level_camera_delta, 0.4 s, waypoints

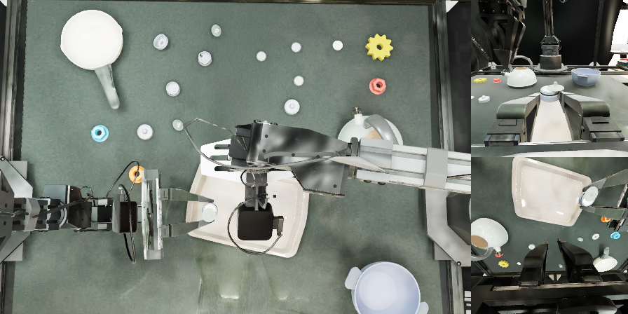R 46 716 73, 0 100 -1, -100 0 0, 16. L -26 760 -6, 100 -8 1, 1 0 -100, 24. Camera 856, 3 99 11, 100 -3 0

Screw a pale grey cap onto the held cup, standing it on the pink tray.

R589586622500500500502 L500500500500500500491
